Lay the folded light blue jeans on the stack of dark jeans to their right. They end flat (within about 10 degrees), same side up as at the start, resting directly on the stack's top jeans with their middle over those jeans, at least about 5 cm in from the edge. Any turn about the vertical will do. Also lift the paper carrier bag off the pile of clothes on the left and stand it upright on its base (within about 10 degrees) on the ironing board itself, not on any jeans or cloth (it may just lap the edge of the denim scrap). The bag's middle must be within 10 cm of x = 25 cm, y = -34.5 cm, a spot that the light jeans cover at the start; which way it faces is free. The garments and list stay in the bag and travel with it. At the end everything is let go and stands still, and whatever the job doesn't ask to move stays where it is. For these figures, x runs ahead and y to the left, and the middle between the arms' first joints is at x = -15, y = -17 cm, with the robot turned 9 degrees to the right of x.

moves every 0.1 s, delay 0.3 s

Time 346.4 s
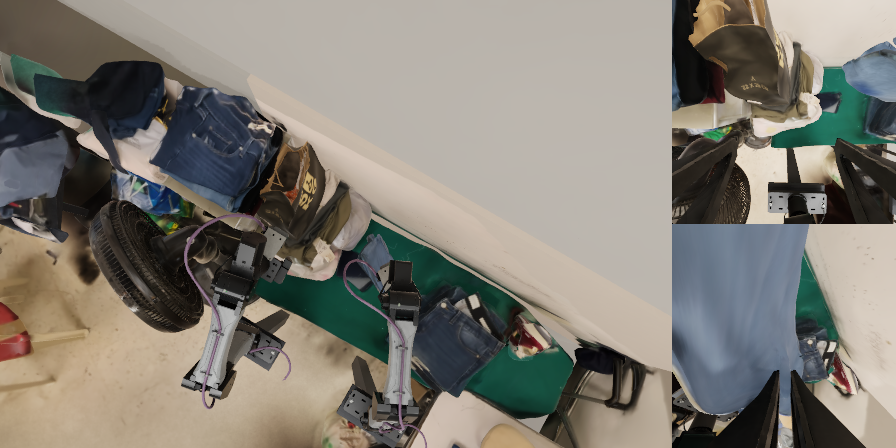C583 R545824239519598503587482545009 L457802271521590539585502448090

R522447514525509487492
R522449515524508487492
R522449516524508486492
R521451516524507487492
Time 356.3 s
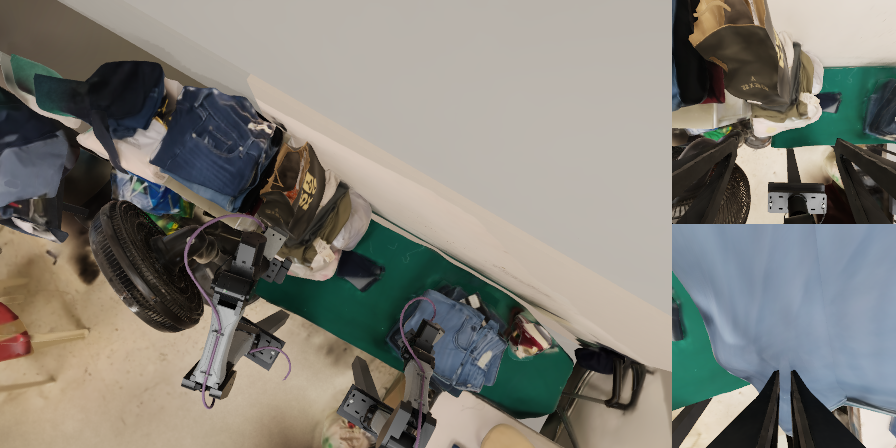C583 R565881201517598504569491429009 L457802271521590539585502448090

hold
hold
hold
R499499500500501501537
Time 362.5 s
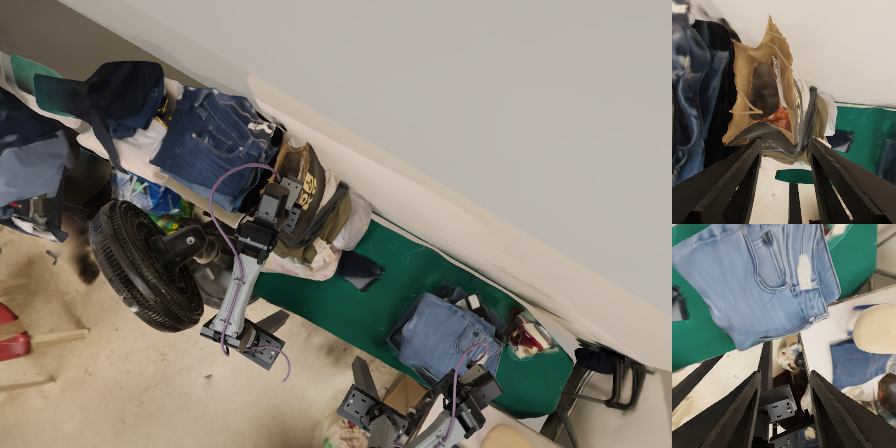C583 R583833177515599500569489428044 L467800305515585551591508459044

L504498515502498500500
L504498513
L503500510
L502501506
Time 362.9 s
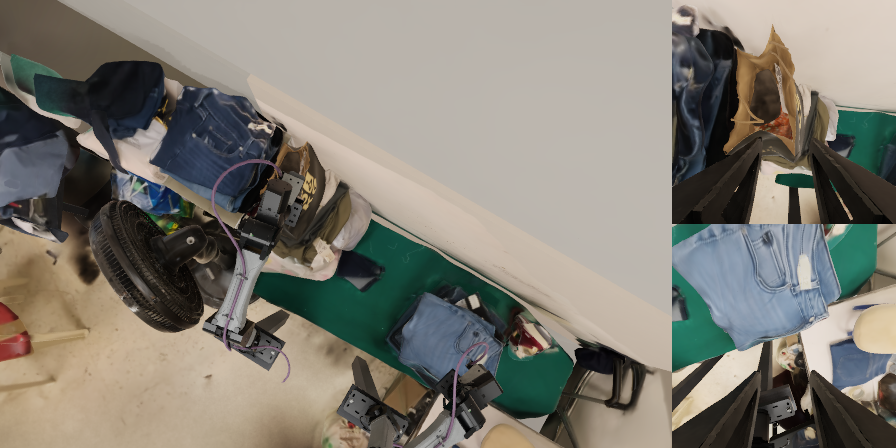C583 R583833177515599500569489428044 L468799308514584552592509461044

L501501504
L501501504
L501502504
L501502503
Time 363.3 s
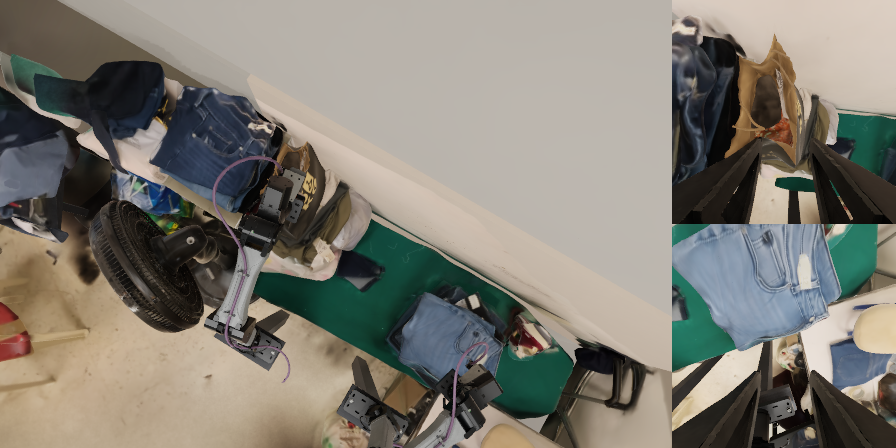C583 R583834177515599500569489428044 L469799310515584553592509461044

L501502503
L501501502
hold
hold
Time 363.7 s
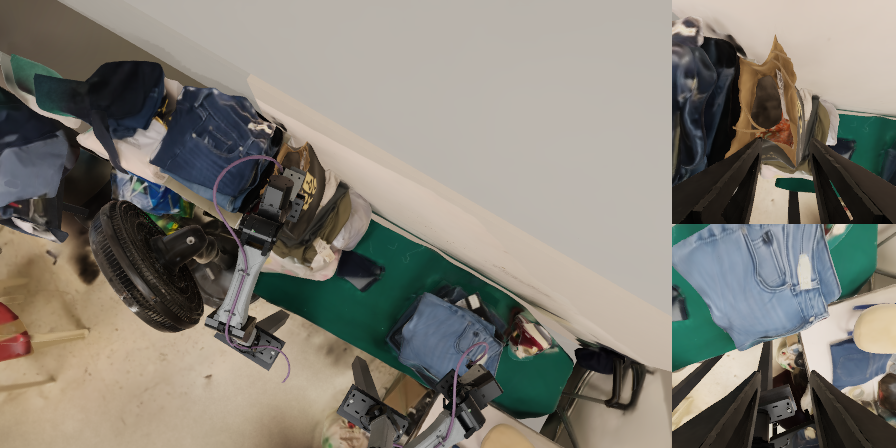C583 R583834177515599500569489428044 L469799311514584553592509462044

hold
L507509509501502500500
L514518519501504500500
L515519520501504500500
L515525520500504500500
L513524517501504500500
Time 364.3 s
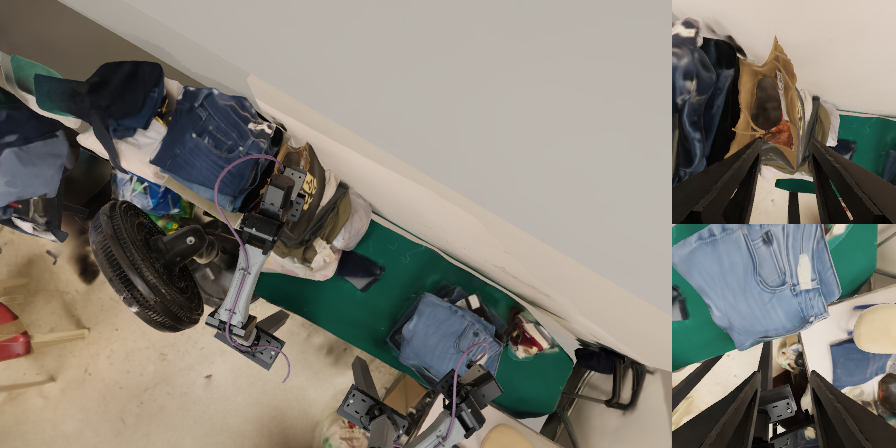C583 R583834177515599500569489428044 L469800312514583553592509462044

L510517512501503500500
L508519510
L506520509
L505521507
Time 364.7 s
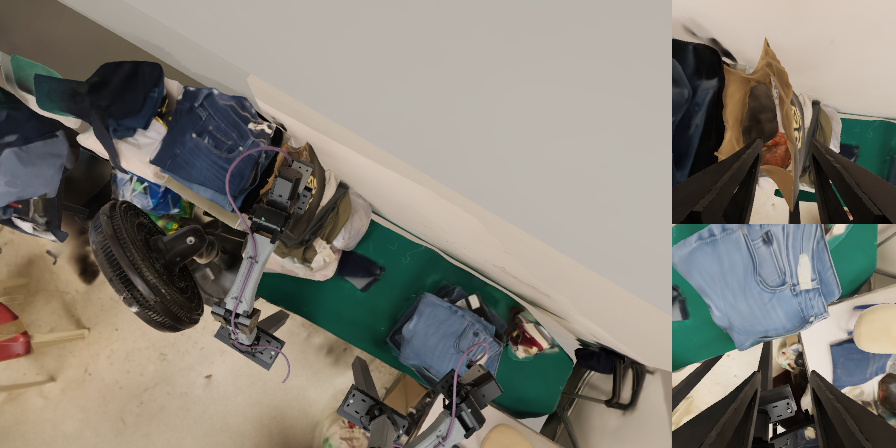C583 R583834177515599500569489428044 L473806317514584553591509460044

L504517506
L504514505
L504513505
L504515504
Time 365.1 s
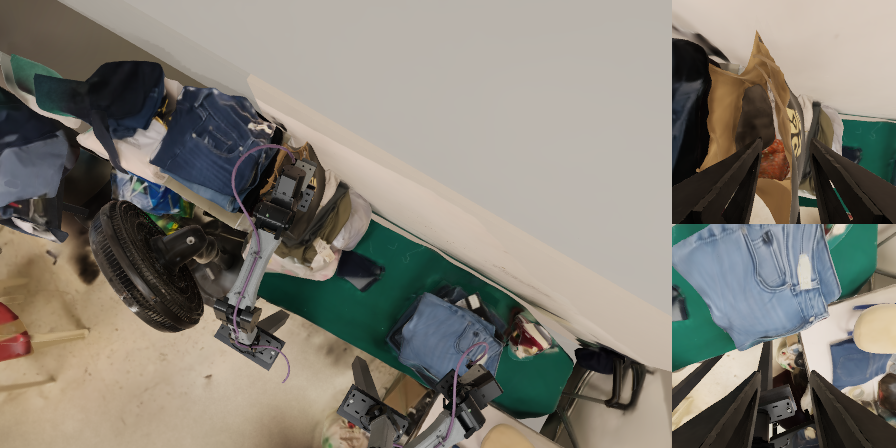C583 R583834177515599500569489428044 L474811319515584553591509460044

L504515503
L504516503
L504516503
L503513503500502500460
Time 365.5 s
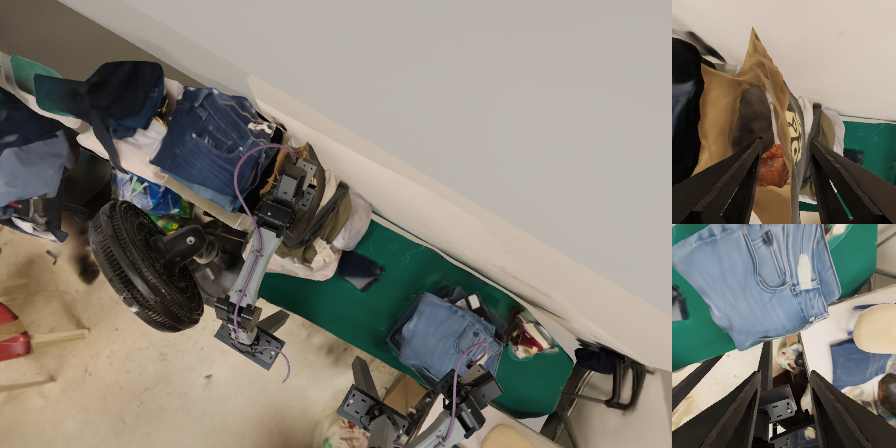C583 R583834177515599500569489428044 L475813321515583553591509460044

L502510502500502500460
L502508501499502500477
L502507500
L502507500
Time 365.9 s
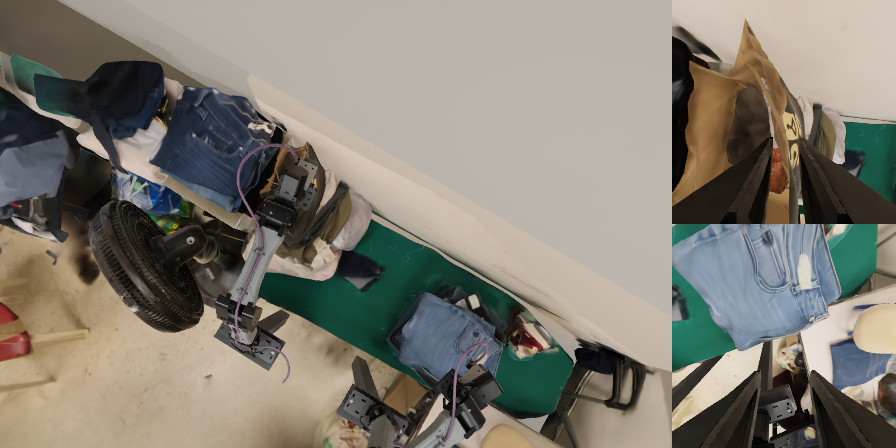C583 R583834177515599500569489428044 L476816321515583554591510460013

L502507500
L502507500
L502507500
L502507500
L502506500
L503506499
L503506499
L503506499
L502506499
L502496499
L502485499
L503473497
L504462494
L505452487502502499499
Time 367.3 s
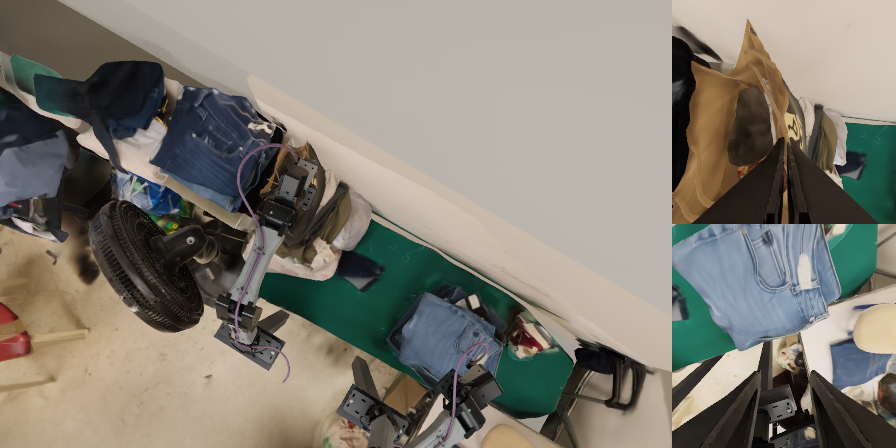C583 R583834177515599500569489428044 L476816322514583554591510460002

L506441480504502498499
L504445482507501498499
L500452489508499498499
L495463496509497498499
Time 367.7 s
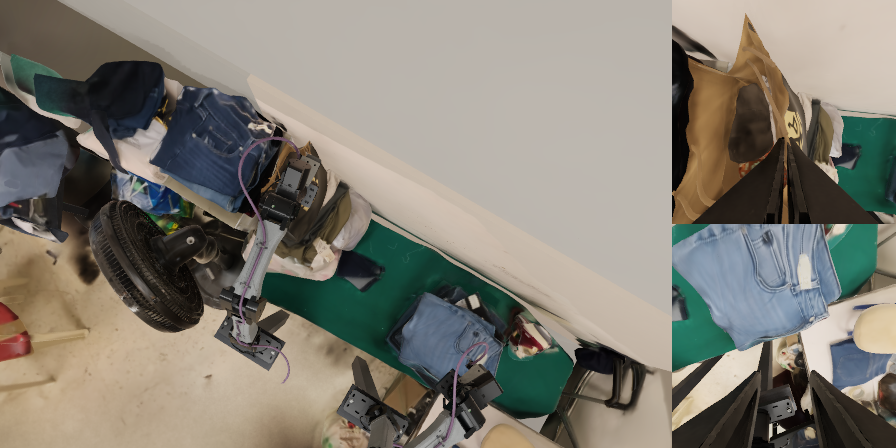C583 R583834177515599500569489428044 L477815322514587548591509458002

L493464499509497498499
L494462502511497498499
L495461503512497498499
L495463503511497498499
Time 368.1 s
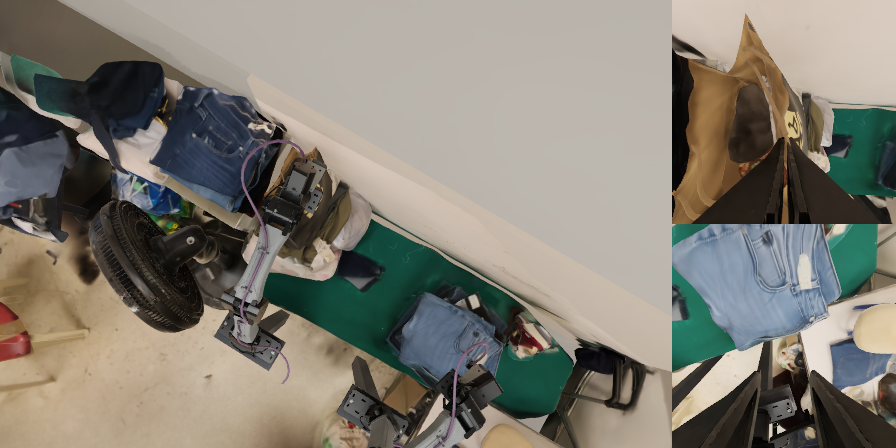C583 R583834177515599500569489428044 L480810316516589544589507454002

L495468502510497498499
L495474500508497498499
L497481499506498499499
L499490501503499499499
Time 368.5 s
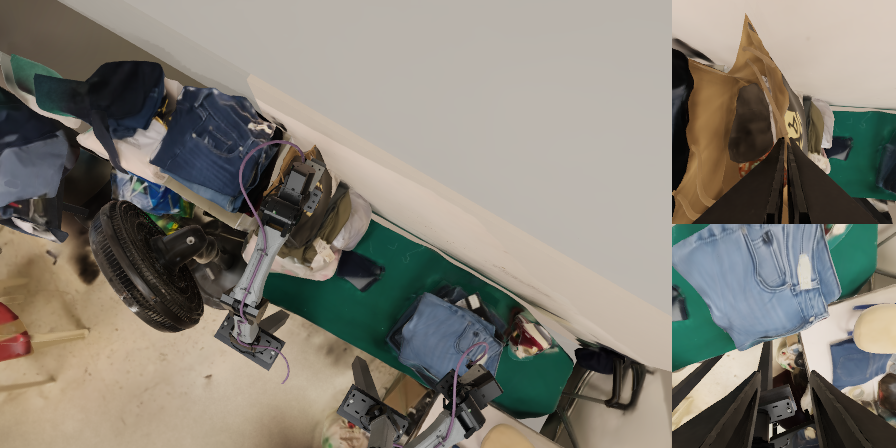C583 R583834177515599500569489428044 L480808317516587546589508455002

L501499503
L502505504
L503507503
L502506503
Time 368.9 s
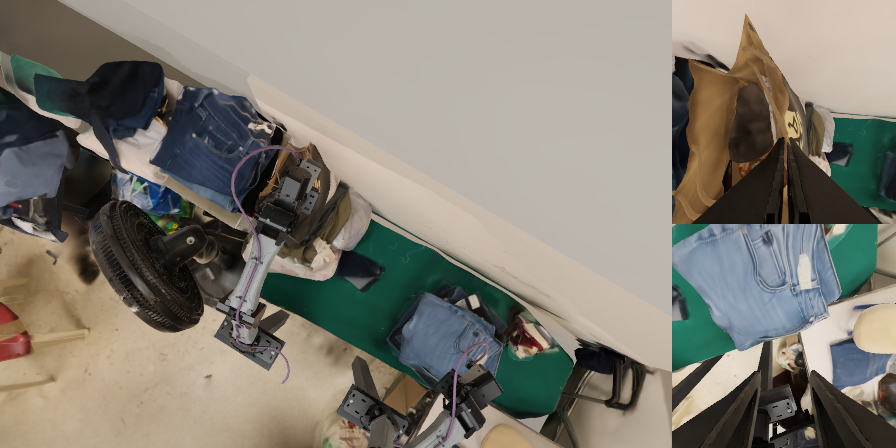C583 R583834177515599500569489428044 L478800316516584553590510458002

L513506492
L523506482
L530507473
L534504465
L531498463
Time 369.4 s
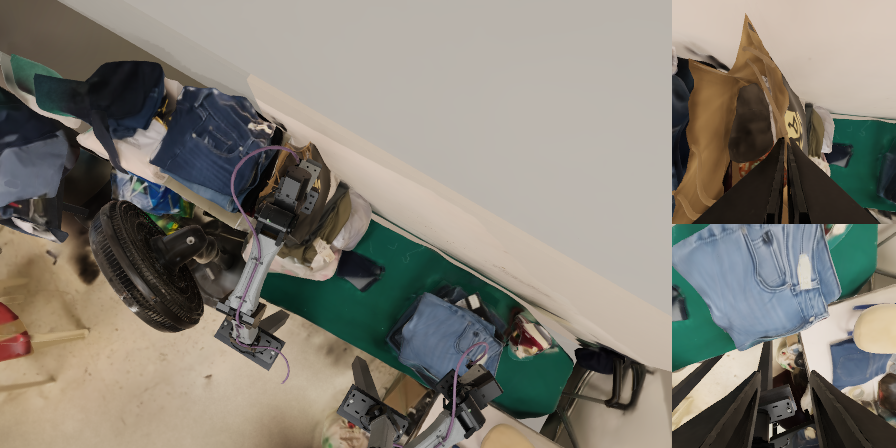C583 R583834177515599500569489428044 L479800316515583553590510458002

L525492465502497499499
L521492468503496500499
L521495468502495501499
L521499469501495501499
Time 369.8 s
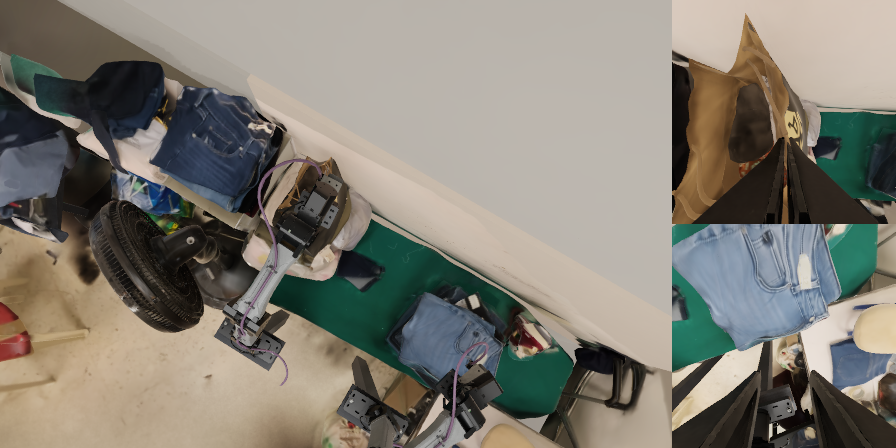C583 R583834177515599500569489428044 L492803306518585550589508454002

L521501468501495502499
L519502467500496502499
L517503467500495503499
L516505467499495504499
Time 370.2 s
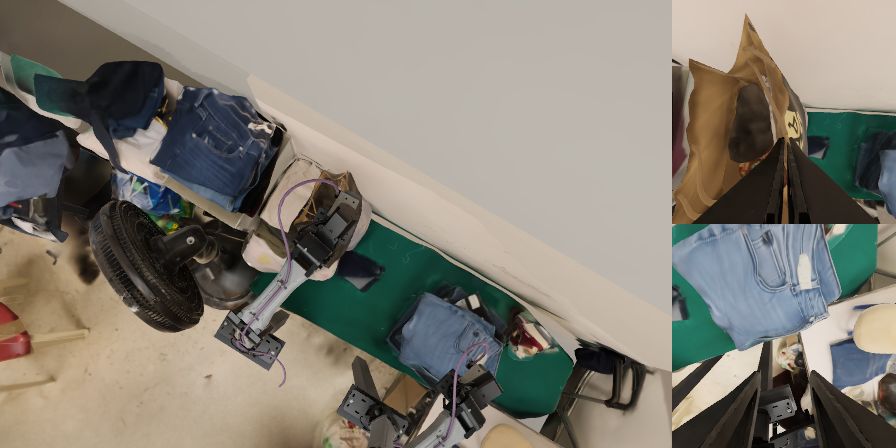C583 R583834177515599500569489428044 L502801297519583552589508455002

L516507468499495505499
L517508472499495505499
L520515476500495505499
L522525480499494507499
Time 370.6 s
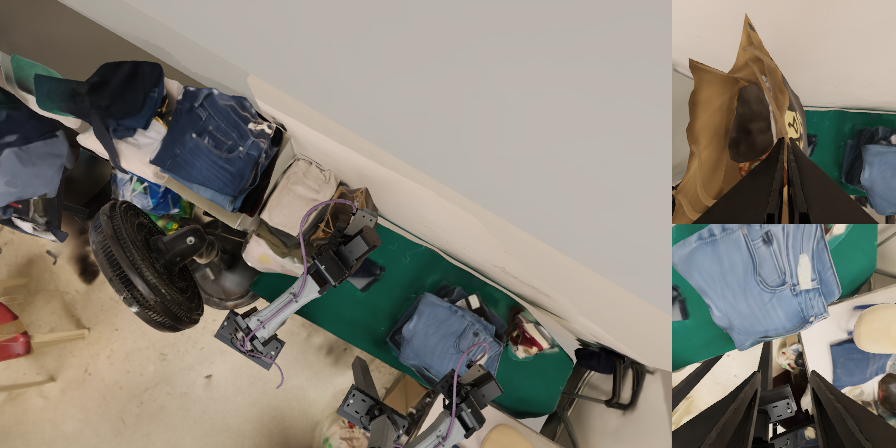C583 R583834177515599500569489428044 L514800284521583552589506454002

L521531482499494508499
L523533483499495508499
L522533484500495507499
L522531486501495507499
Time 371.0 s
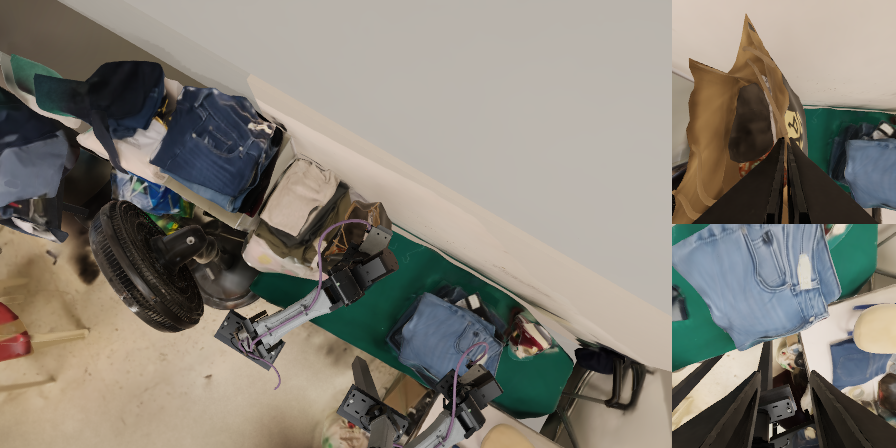C583 R583834177515599500569489428044 L524800275523582553589505454002

L523533488502495506499
L524535489502495506499
L521535490502495506499
L518540492502496506499
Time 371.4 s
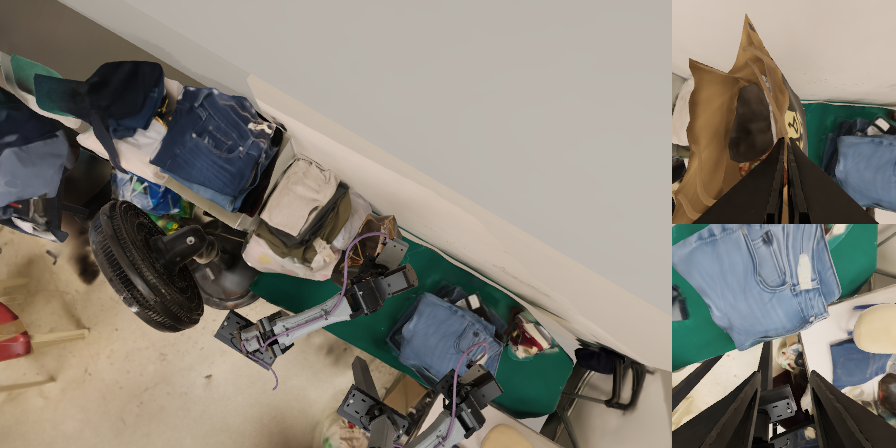C583 R583834177515599500569489428044 L534808267521584551589505454002

L515543494503496506499
L511543497503496506499
L507551499503496508499
L505559501503496509499
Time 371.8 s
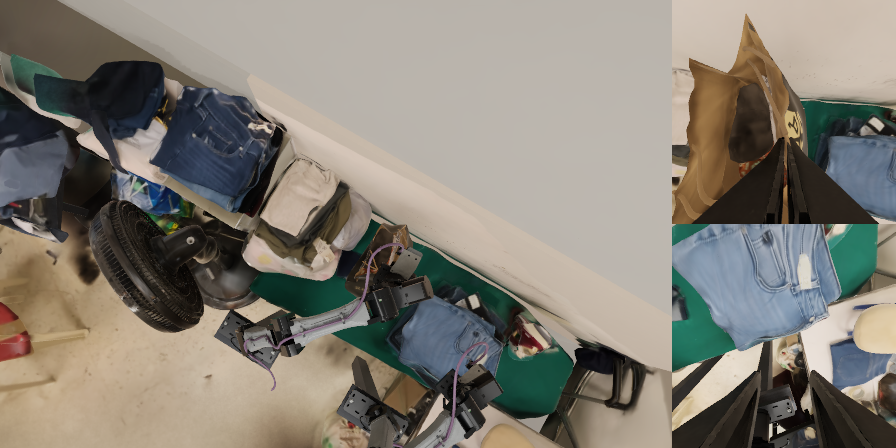C583 R583834177515599500569489428044 L544817262521584550589504455002

L503563501503497509499
L502563501503497509499
L503561500503497508499
L502555500503498507499
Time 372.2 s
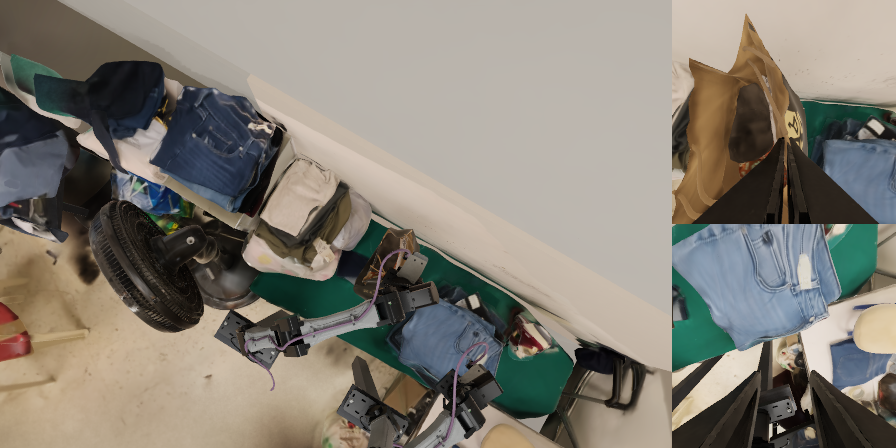C583 R583834177515599500569489428044 L549825260522583551590503456002

L502554500503498506499
L500556499503498507499
L497548500503497508499
L496547498503498508499
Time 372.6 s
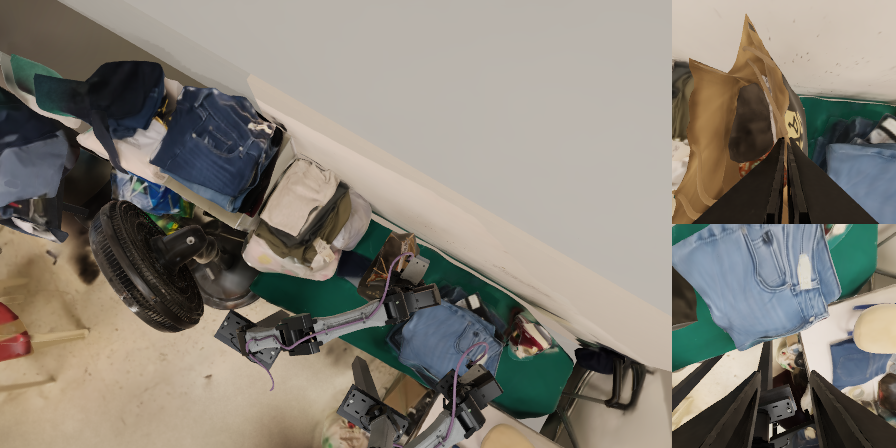C583 R583834177515599500569489428044 L553842259521584551590504456002

L494544498503498508499
L490536499503498509499
L492535499503497509499
L492534498503497510499
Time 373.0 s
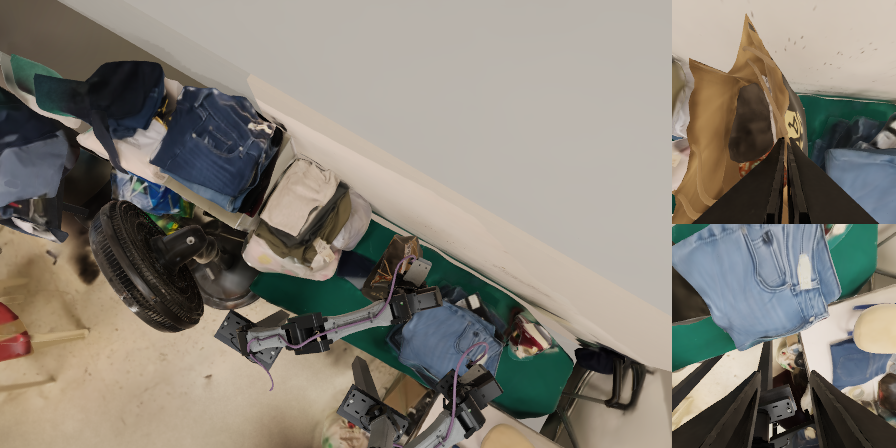C583 R583834177515599500569489428044 L557852257522583551590503456002

L491531499503497510499
L492527498503498509499
L493521499504498508499
L494516500504498507499
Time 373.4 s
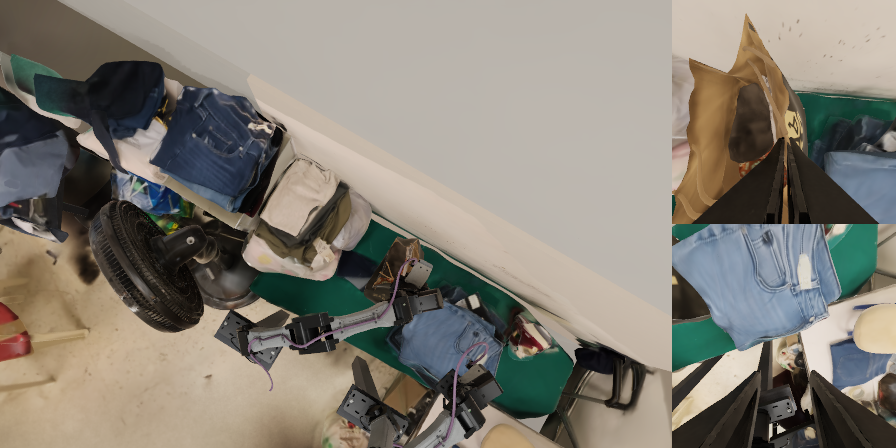C583 R583834177515599500569489428044 L559859256521584551590503456002

L493514501504498507499
L492516501504498508499
L490518501504498508499
L490520501504498509499
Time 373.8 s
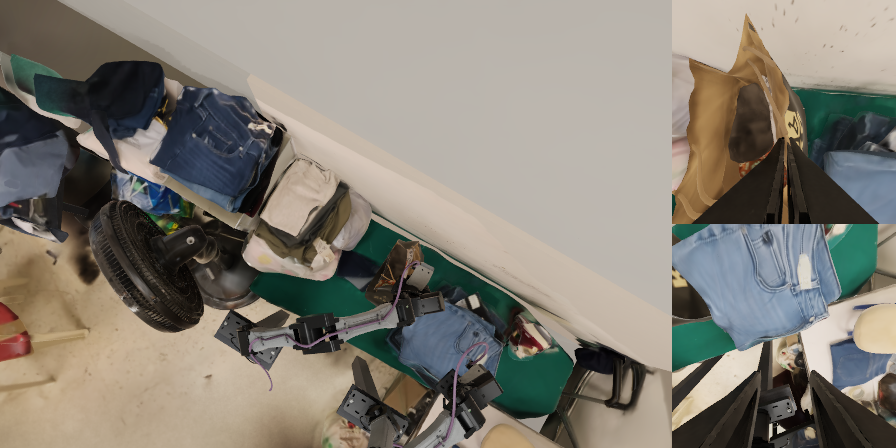C583 R583834177515599500569489428044 L561862254521584550590504456002

L490521500503498509499
L490519500503498509499
L489516501503498508499
L487514500502498508499
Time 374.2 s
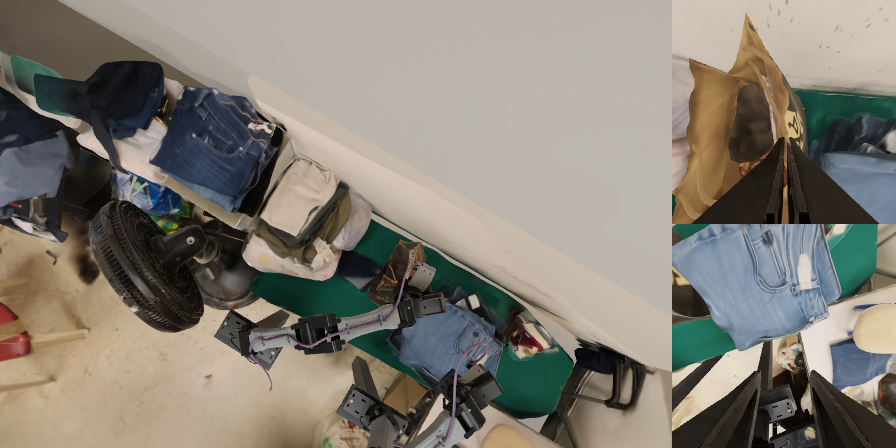C583 R583834177515599500569489428044 L562863254522583551590504456002

L487513500502498508499
L487513500502498508499
L487513500502498508499
L487513500502498508499
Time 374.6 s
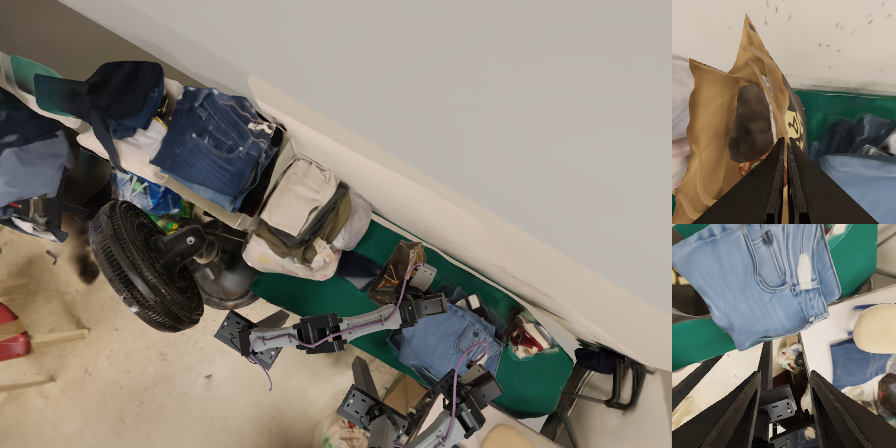C583 R583834177515599500569489428044 L563865254521583552590504456002

L488510501502499507499
L488509502501499507499
L489509502501500507499
L489509502501500506499
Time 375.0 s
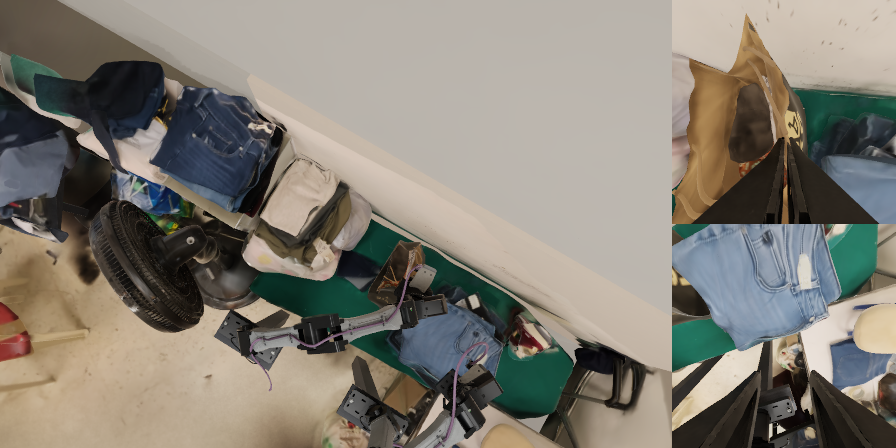C583 R583834177515599500569489428044 L563865254520583553590506458002

L490508502501500505499
L491508501501501505499
L491508501501501505499
L491508501501501505499
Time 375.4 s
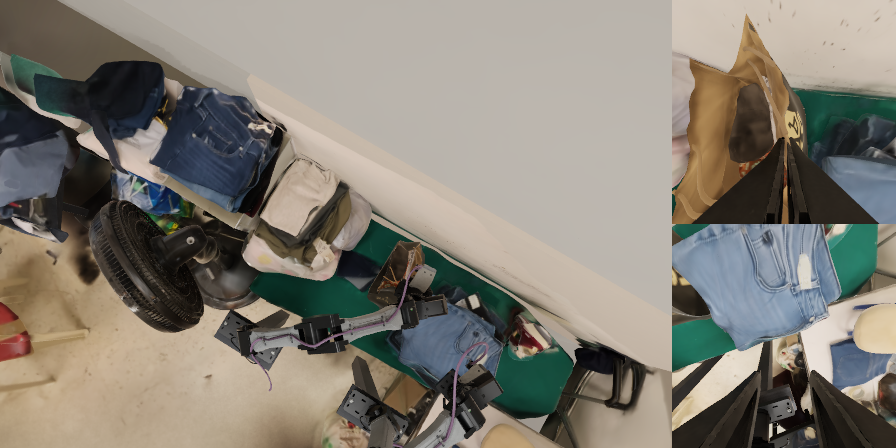C583 R583834177515599500569489428044 L563865254519582553591506459002

L492507500500501505499
L492507499500501505499
L492507499500501505499
L492507499500501505499
L493507499499501505499
L493506498499501505499
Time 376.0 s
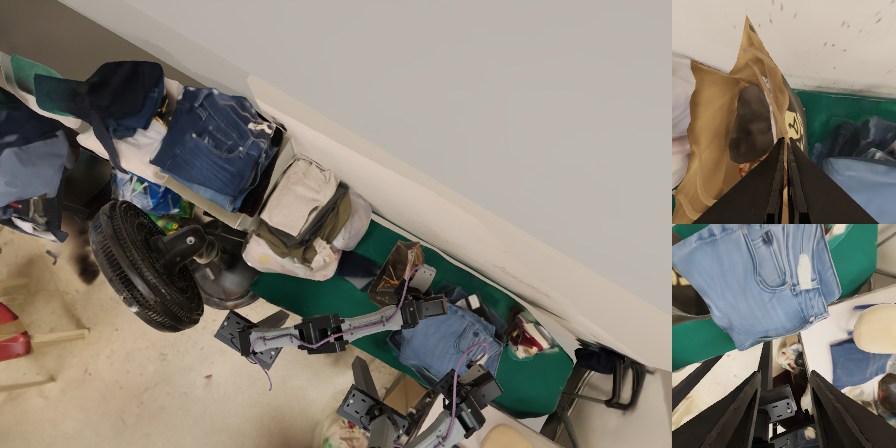C583 R583834177515599500569489428044 L563866254519582554591506459002

L493506498499501505499
L493506498499501504499
L493506498499501504499
L494506498499501504499
L494506497499501504499
L494506498499501504499
L496504498499501504534
L498502499499501503534
L511492497497499495523
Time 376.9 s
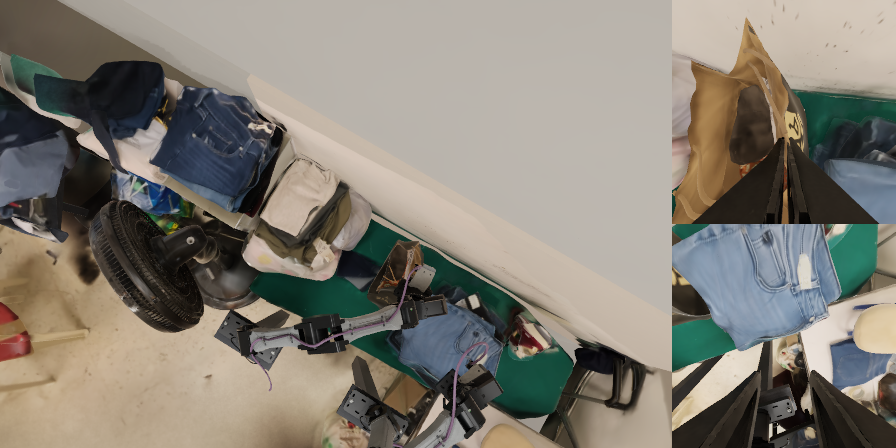C583 R583834177515599500569489428044 L562866254518582555591507459002

L528480497496497484500
L533469493495496480500
L537457492495495477500
L538442490495494475500
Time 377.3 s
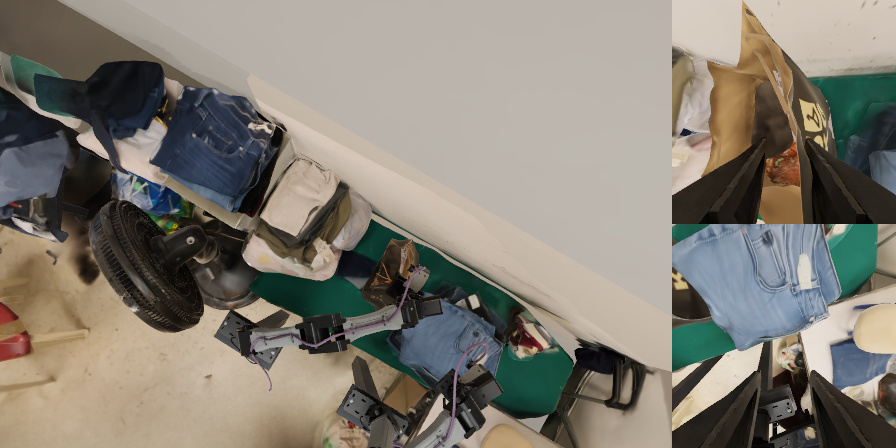C583 R583834177515599500569489428044 L552869255502582557585529455034

L537431486496494473500
L524429479496494473500
L510429474496493473500
L501431473496493471500
